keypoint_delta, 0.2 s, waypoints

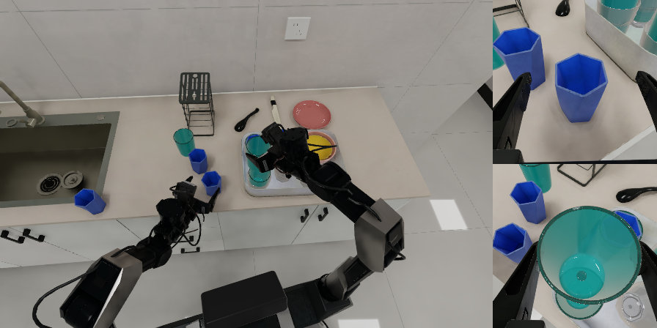R 51 632 441, -57 47 67, 76 0 65, 72. L -121 743 371, 39 21 90, 92 1 -40, 95. Camera 869, 2 85 52, 100 -2 0

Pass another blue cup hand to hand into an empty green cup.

R537501510535500532474500477 L506536519505507495497507500
